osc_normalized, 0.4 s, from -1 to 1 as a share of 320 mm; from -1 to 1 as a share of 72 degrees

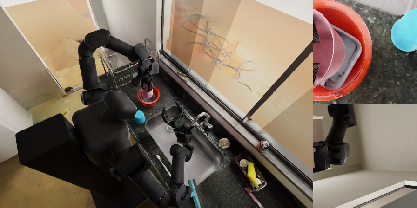R 367 -34 430, 5 77 64, 99 6 -15, 95. L 367 229 274, 2 0 -100, -34 94 -1, 31. Camera -12 -460 1181, 33 49 -81, 83 -56 0

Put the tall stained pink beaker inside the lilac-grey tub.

[0.000, 0.000, 0.000, 0.000, 0.000, 0.000, -0.99, 0.005, 0.000, -0.072, -0.001, -0.001, 0.002, -0.53]
